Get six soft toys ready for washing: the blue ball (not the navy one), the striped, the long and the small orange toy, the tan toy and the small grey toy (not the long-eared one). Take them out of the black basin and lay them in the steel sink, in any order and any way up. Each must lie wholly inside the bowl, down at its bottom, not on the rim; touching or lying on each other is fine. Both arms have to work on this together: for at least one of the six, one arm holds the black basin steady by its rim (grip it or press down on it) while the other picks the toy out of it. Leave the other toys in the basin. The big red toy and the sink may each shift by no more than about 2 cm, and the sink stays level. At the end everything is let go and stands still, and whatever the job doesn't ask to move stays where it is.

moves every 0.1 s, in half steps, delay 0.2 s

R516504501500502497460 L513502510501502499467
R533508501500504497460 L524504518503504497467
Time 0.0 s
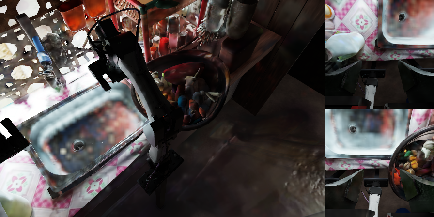C557 R460660381464587535572501570087 L387663312469589533572499569087

R569518501499510493474 L558512546510508493480
R600520501501514490500 L588516570514510489500
R617516495507514490500 L614520592520512486500
R622512491510512490500 L624514602527510484500
R620516492508508489500 L625516609530508481500
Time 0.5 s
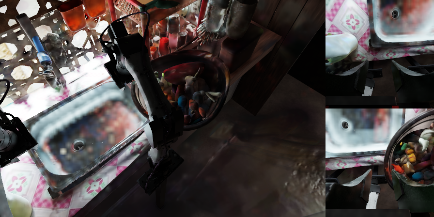C557 R474665383474590535579500561047 L400666320476589538578495562055

R617518498507508490500 L627516614530506479500
R615522500506506489500 L627518619530506479500
R612522501506504489500 L630520625528508477500
R610520499507502487500 L633520625528510477500
R612518501507502487500 L634516626530510476500
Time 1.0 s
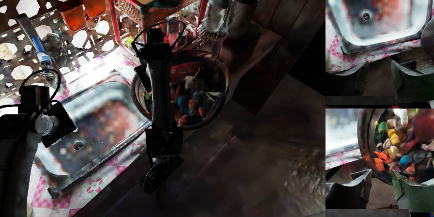C557 R500671383487592537588493548047 L426671340490585552584479550055

R610520502508502486500 L635516625530510476500
R610520505508502486500 L637516626530512476500
R609522506507502487500 L634518629527510479500
R610522510507504487500 L631516635527508479500
R588522513504500490500 L621510633525504483500
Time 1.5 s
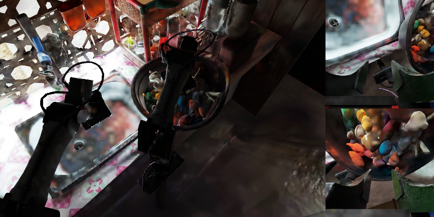C557 R525677382500592539592485537047 L452680361504579561586466539055

R565520514503498491500 L610508628524502484500
R533510512504494496500 L579500600518500487500
R514504508504492499500 L553496575514498491500
R503502506503492500500 L527486544511496494500
R499504504501494501500 L517478528511496494500
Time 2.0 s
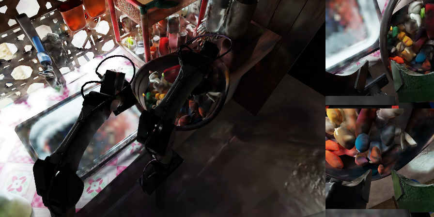C557 R538680383507591540592479533047 L471689381511575566585458533055

R497504503 L511478517510496496500
R497504503 L509478517508496497500
R496504501 L509480517508496497500
R497502503 L507480515508496497500
L507484513507498499500
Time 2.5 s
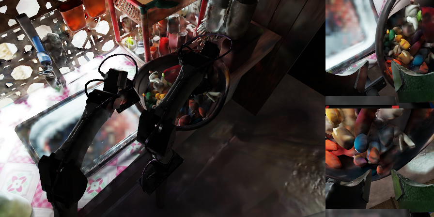C557 R538680383506591541591479535047 L472688383512573567584457532055

L504492510
L501498507
L499502504
L499504501
hold
